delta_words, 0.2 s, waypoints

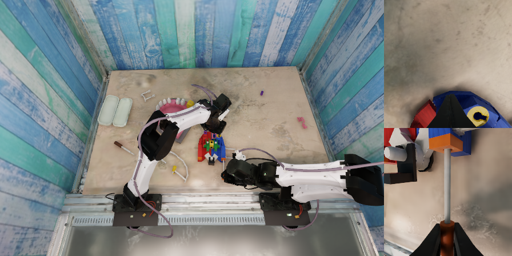R 121 888 281, -47 83 31, 86 51 -6, 12. L 96 887 505, 21 96 19, 83 -7 -56, 0. Camera 924, -2 86 50, 100 2 0

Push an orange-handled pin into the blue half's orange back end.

R up 1 ccw 1 close 5 L left 5 down 12 near 7 tipnear 2 cw 1 tipleft 1
